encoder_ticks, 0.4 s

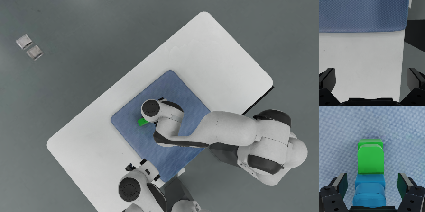R joints 20 16 9 -119 -4 135 92, 508 36 85, 0 0 -100, -97 25 0, 60. L joints 0 -41 0 -145 0 102 44, 323 254 286, -5 -1 -100, -100 -2 5, 85. Camera 389 93 1402, 10 -9 -99, -65 -76 0
2276,2226,2153,693,2007,3579,3090,60,2049,1579,2053,394,2047,3203,2552,85

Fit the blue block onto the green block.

2274,2162,2158,734,2026,3473,3079,85,2049,1579,2053,394,2047,3203,2552,85
